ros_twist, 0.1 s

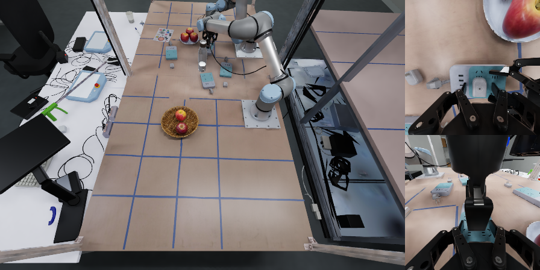R 369 -385 44, 15 86 -49, 98 -18 0, 68. L 370 -354 43, 0 0 -100, -18 -98 0, 68. Camera 445 1128 1024, -3 -49 -87, -100 -1 4

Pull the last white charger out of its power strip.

right_twist: {linear: {x: 0.000, y: 0.000, z: 0.000}, angular: {x: 0.00, y: 0.00, z: 0.00}}
right_gripper: {position: 0.068}
left_twist: {linear: {x: 0.000, y: 0.000, z: 0.000}, angular: {x: 0.00, y: 0.00, z: 0.00}}
left_gripper: {position: 0.064}
